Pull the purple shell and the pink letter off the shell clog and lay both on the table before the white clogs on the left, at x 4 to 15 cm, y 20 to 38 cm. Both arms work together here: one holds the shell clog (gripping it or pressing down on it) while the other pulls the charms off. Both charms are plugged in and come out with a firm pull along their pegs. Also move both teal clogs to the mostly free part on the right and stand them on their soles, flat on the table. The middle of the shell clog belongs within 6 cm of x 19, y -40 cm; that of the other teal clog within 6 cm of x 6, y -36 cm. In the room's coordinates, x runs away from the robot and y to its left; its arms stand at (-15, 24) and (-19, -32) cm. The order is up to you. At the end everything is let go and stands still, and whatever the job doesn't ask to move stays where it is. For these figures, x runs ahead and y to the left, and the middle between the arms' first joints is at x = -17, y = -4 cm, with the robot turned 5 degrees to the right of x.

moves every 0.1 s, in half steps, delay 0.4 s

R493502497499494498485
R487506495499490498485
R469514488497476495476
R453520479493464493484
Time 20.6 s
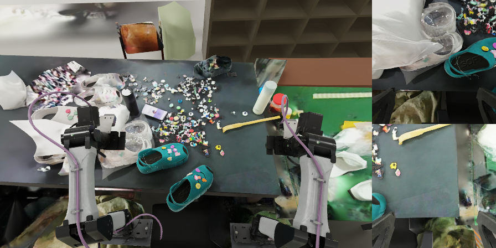C557 R592672338504589546600500492090 L426674345501590544600501496090

R440522474493454490477
R438522471492448489484
R436526465490446490490
R436528465489446488500
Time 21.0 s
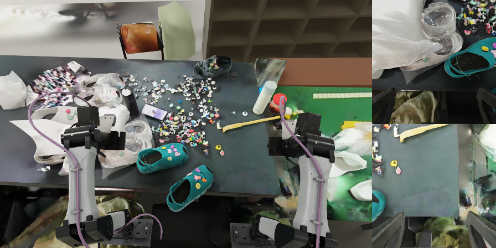C557 R590674337502589545600498498064 L426674345501590544600501496090

R436530462489446488500
R436530462489446488500
R441528461489448488500
R442528460488448486500
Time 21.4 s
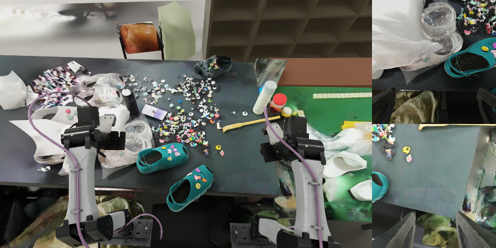C557 R580677335496590542597493523044 L426674345501590544600501496090

R442530460488448486500
R444532459486448488500
R445530458486448488500
R445530458488448486500
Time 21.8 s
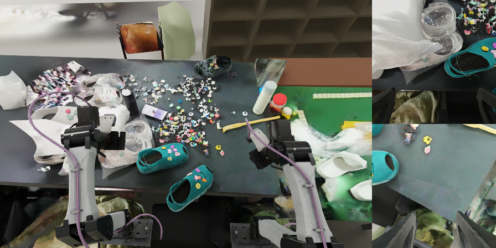C557 R569681331490592537586490549043 L426674345501590544600501496090

R444532459487448485500
R445536461487448485500
R446538462486448483500
R449538463487448485500
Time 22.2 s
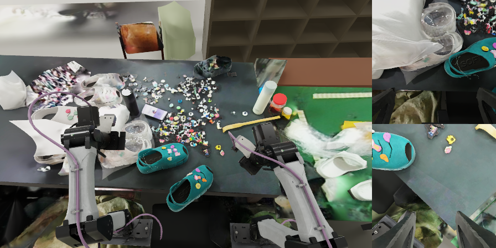C557 R558685327486594530569488571043 L426674345501590544600501496090

R447538464488448484500
R446536465491448484500
R444536466492448486500
R445536468492450486500
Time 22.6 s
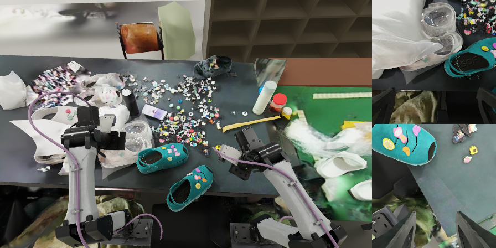C557 R548689322484596522545488588043 L426674345501590544600501496090

R446536469494450485500
R445536468494448485500
R445534468494448485500
R446534469494448485500
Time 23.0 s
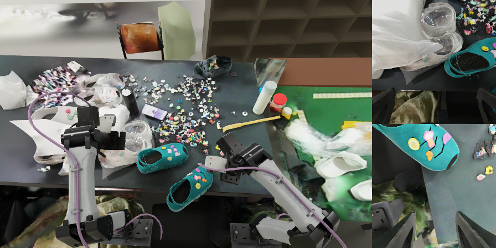C557 R537694318485598515519488598043 L426674345501590544600501496090

R445530471494448485500
R444526473495446486500
R440522474496446488500
R441522473496446488500
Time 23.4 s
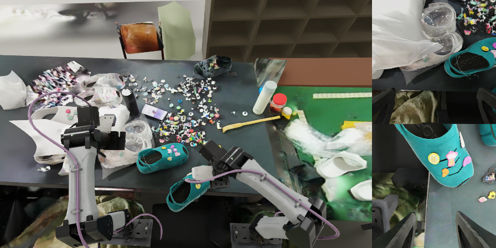C557 R526699313488599509491490599043 L426674345501590544600501496090

R443526472496450488500
R450528474495456489500
R466522480496468491500
R474520484497476492500
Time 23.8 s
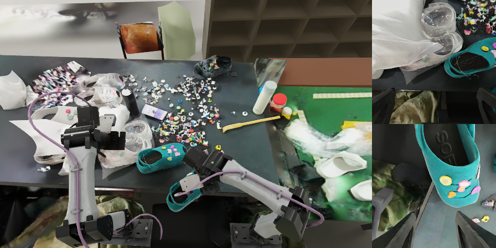C557 R516705309493600504464494593043 L426674345501590544600501496090

R480516485498482494500
R480516485498484494500
R482516486498486494500
R486514488497488495500
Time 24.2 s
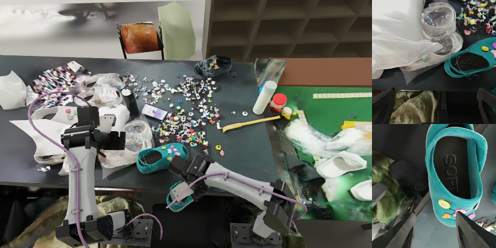C557 R507709305496600501446497584043 L426674345501590544600501496090

R490510490497492495500
R493510490497492495500
R492510489497492495500
R492512486495492493500
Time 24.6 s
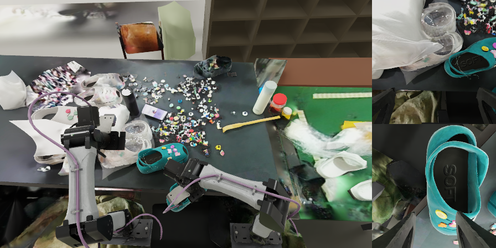C557 R504712304497600501440497580043 L426674345501590544600501496090

R494510487495492493500
R497506490497494495500
R502502489497496495500
R505500489497496495500
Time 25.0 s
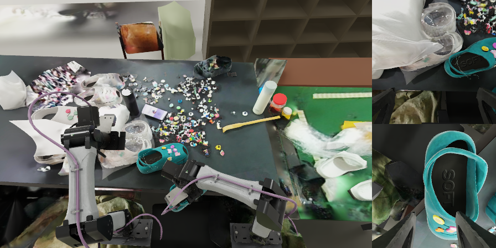C557 R502714304497600501439497579043 L426674345501590544600501496090

R505500489497496495500
R506500491495496493500
R506500491497496495500
R507500490495496493500
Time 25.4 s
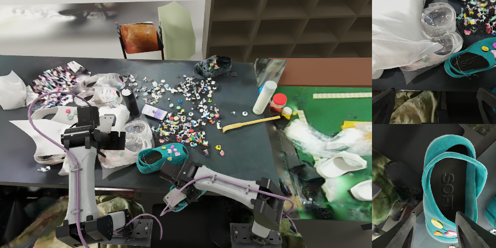C557 R500714303497600501437497578043 L426674345501590544600501496090

R507502490495496493500
R507502490495498493500
R507502490497498492500
R507502490495498493500
R507502490495498493500
R507502490495498493500
R507502490495498493500
R508508487495496493500
R510514486495496493500
R510532483497496495500
R511548480497496495500
R511564480497496495500
R504564485
R500548493
R499546496
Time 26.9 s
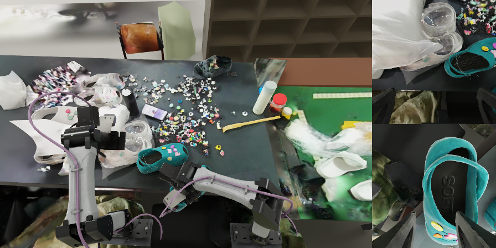C557 R500716302498600501436498577043 L426674345501590544600501496090

R499542496
R503544493
R503542493
R504536495
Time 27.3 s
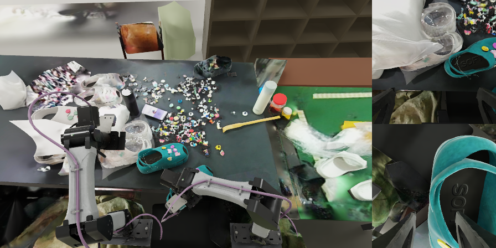C557 R501725300499600500435499576043 L426674345501590544600501496090

R504530495
R505528494
R507526493
R510528493
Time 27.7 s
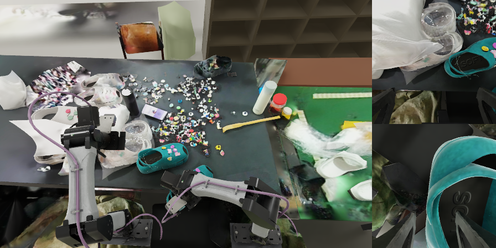C557 R501730300498600500435499576043 L426674345501590544600501496090

R510528493
R510522493
R510516493
R510512493498500497460
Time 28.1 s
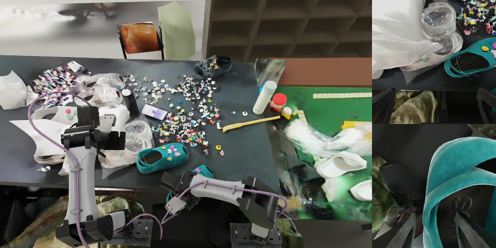C557 R500733301498600501435498576043 L426674345501590544600501496090

R511512492497500495460
R513512491497500495480
R511512492497500495495
R511512492497500495495
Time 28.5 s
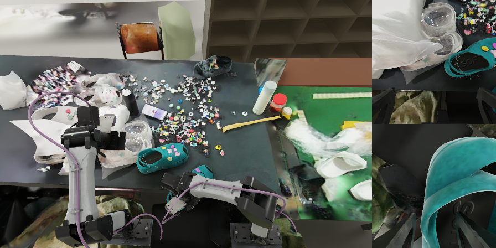C557 R500734301497600501435498576032 L426674345501590544600501496090

R511512492497500495495
R511512492
R511510492
R511510492
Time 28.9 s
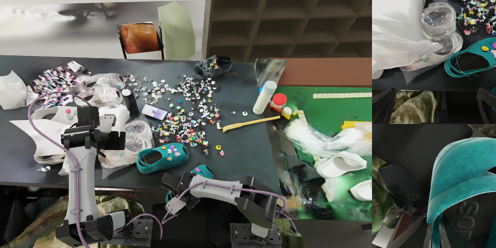C557 R500734301498600501435498576006 L426674345501590544600501496090

R511510492
R511510492
R511510492
R513510494
R511510492
R511510495
R511510495
R511510495
R511510495
R511510495
R505496497498500497495
R498480501499500498495
R508456504499504498495
R516430508496506498495
R537418518499514498495
R555414529502522503495
R562420532505522504495
R572436530505526504495
R581456528504528502495
R591468528504530502495
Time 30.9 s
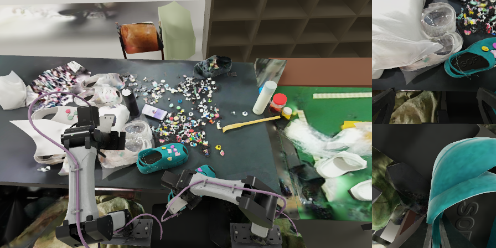C557 R503731301501600497437503578006 L426674345501590544600501496090

R565468523506522501495
R559468524508522504495
R562472529508524504495
R580474534508528504495
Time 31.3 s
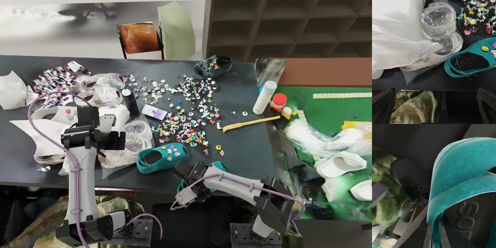C557 R515725305500600497448503585006 L426674345501590544600501496090

R584472539510530503495
R584472536510528503495
R575474530508522501495
R578476530510522500495
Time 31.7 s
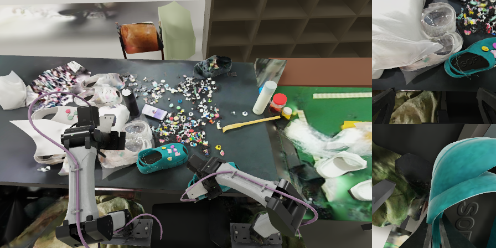C557 R526724308500600495461504592006 L426674345501590544600501496090

R581476531509522499495
R571478528509518499495
R573482527509518499495
R576486527509518499495
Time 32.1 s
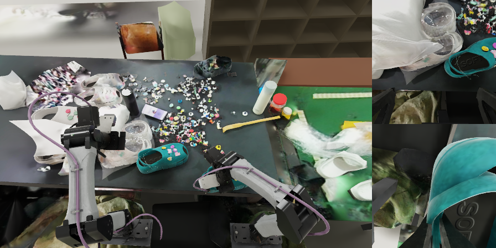C557 R539724314499600496478504598006 L426674345501590544600501496090

R566486524509514499495
R559498527512512499495
R547508525512508499495
R537508525512506499495
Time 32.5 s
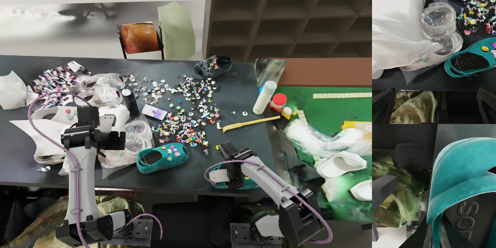C557 R551724317498600496492504600006 L426674345501590544600501496090

R526512526513504498495
R513514525513500498495
R509518520510498497495
R508514521510500497495
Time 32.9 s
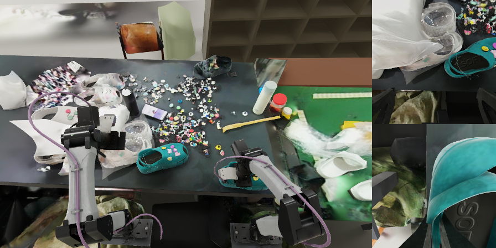C557 R560727319498600495502505600006 L426674345501590544600501496090

R507508524512500499495
R506504523512500499495
R508504521510500497495
R506502518510500497495
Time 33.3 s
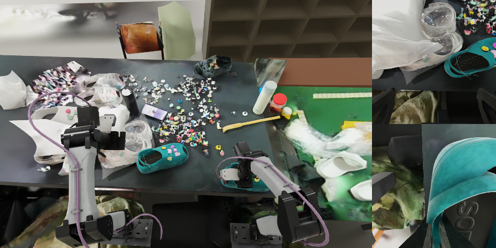C557 R562731319498600495503505600006 L426674345501590544600501496090

R506506518509500499495
R504508517509500499495
R504508517509500499495
R504508517509500499495
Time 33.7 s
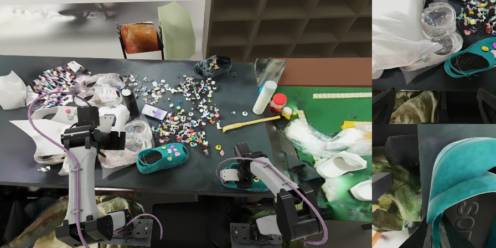C557 R562734320498600496503504600006 L426674345501590544600501496090

R504508517509500499495
R504506517506500498495
R505506514506500498495
R505506514506500498495
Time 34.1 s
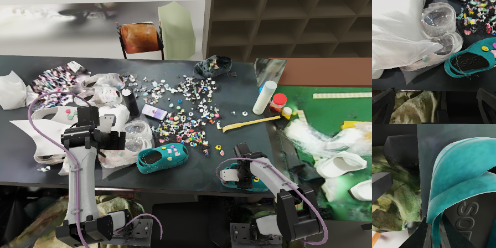C557 R562734320498600497503503600006 L426674345501590544600501496090

R504506517506500498495
R504506517509500499495
R504506517509500499495
R504506517508500497495
R504506517506500498495
R504506517506500498495
R504506517506500498495
R501504509504500499531
R500500500500500500531
R500486503500500500521
R500466507
R501434509
R501404512
R494380512507500503500
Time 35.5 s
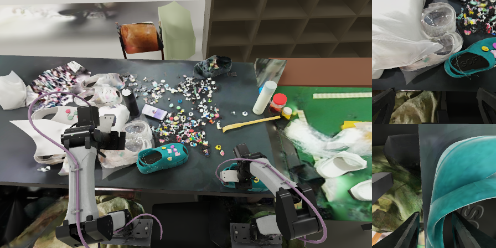C557 R562736319498600496503504600035 L426674345501590544600501496090

R491372504
R467394499502496503500
R443420496500494503500
R445448492
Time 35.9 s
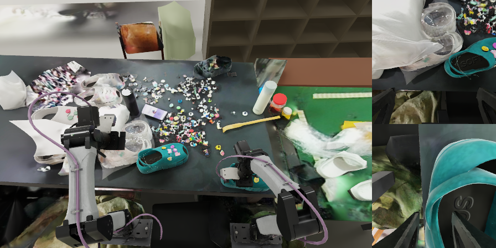C557 R562729321498600496503504600035 L426674345501590544600501496090

R438466500501498504507
R433474509503500505507
R416474516506498505500
R438476517507500507500
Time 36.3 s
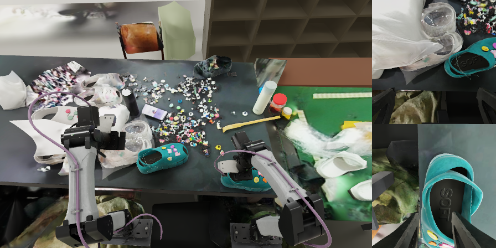C557 R556715323497600499498501600035 L426674345501590544600501496090

R436476521509502509500
R429474524511502509500
R409472530513498511500
R428474527511498509500
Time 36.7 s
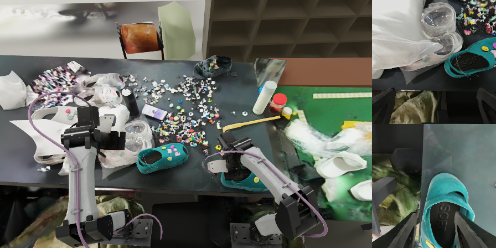C557 R545714323497600497493502600041 L426674345501590544600501496090

R429476528511500509500
R425474529513500511500
R406472530513496511500
R428474527511498512500
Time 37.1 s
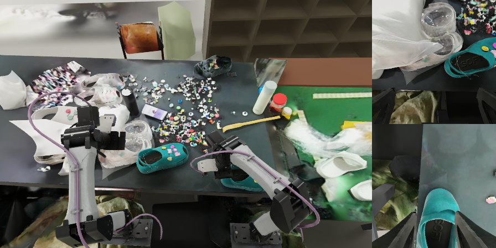C557 R534713325495600498490501600041 L426674345501590544600501496090

R426474528511500512500
R424472527511500512500
R404470531511496512500
R426474523510496510500
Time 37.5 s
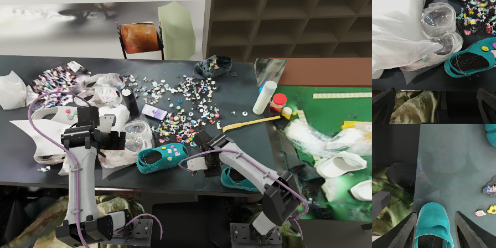C557 R523713328493600500487499599041 L426674345501590544600501496090

R429474524510498510500
R426472523510498510500
R408470526511496512500
R404472524511494512500
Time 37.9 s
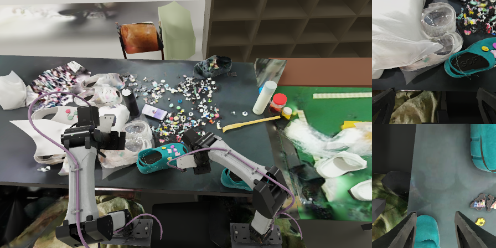C557 R512712331490600502483496599041 L426674345501590544600501496090

R407474522510494510500
R425474519509496509500
R425474519509496509500
R423472520507496507500
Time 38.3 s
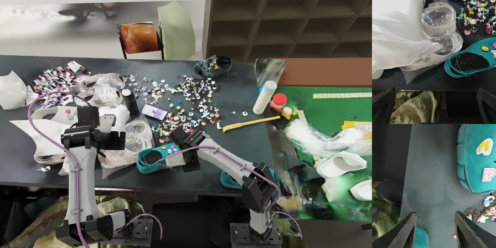C557 R499712334487599505480493598041 L426674345501590544600501496090

R441472517507498507500
R443476513506498505500
R450478509505498504500
R436482516507496507500
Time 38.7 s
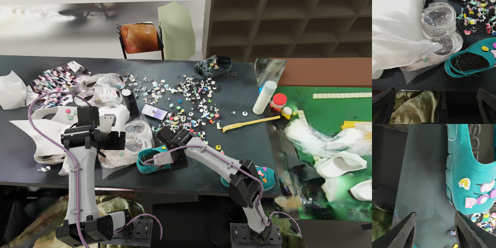C557 R486711337483598507476489596041 L426674345501590544600501496090

R439490514506496505500
R461492508505498504500
R470494506
R476494505504500502500
